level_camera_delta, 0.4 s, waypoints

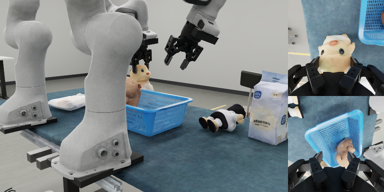R 115 94 987, -42 87 25, -84 -27 -46, 64. L -15 159 1341, 4 99 11, -70 10 -71, 73. Camera 342, 0 21 98, 100 0 0

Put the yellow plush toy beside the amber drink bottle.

R490508496500504500501 L505508502502500498460
